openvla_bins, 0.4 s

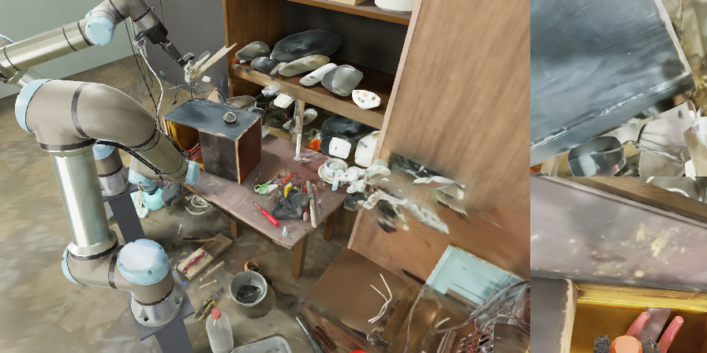R -330 -83 1347, 20 17 97, -94 -23 24, 19. L -335 -451 1295, 41 49 77, -54 -54 64, 88. Camera 947, 1 -76 -65

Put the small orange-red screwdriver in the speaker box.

137 118 190 136 181 164 0 128 128 128 128 128 128 255
